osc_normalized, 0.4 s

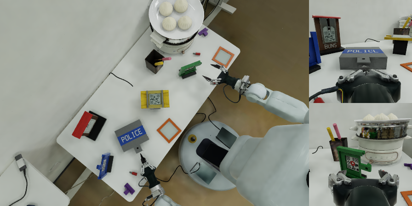R 410 -331 105, 94 2 -33, -1 -100 -8, 91. L 430 303 39, 87 -45 -20, -46 -89 0, 0. Camera 434 161 1176, 10 -13 -99, -80 -60 0

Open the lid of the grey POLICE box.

[0.000, 0.000, 0.000, 0.000, 0.000, 0.000, -1.00, 0.089, -0.044, 0.097, 0.027, 0.047, 0.003, 1.00]
